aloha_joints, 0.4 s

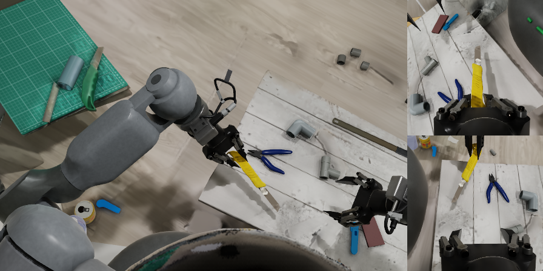R joints 0 32 -45 105 18 -29 -58, 411 -102 125, 2 50 -86, 99 10 8, 73. L joints 55 -57 -20 -110 28 -2 88, 383 115 92, 11 -55 -83, -87 34 -35, 22. Camera 82 35 1029, 31 19 -93, 53 -85 0
[0.953, -1.001, -0.357, -1.925, 0.495, -0.042, 1.527, 0.23, -0.001, 0.567, -0.786, 1.835, 0.320, -0.500, -1.005, 0.76]

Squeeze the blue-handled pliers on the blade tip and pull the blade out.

[0.734, -0.917, -0.115, -1.610, 0.212, 0.006, 1.530, 0.00, -0.001, 0.567, -0.785, 1.835, 0.320, -0.501, -1.005, 0.77]
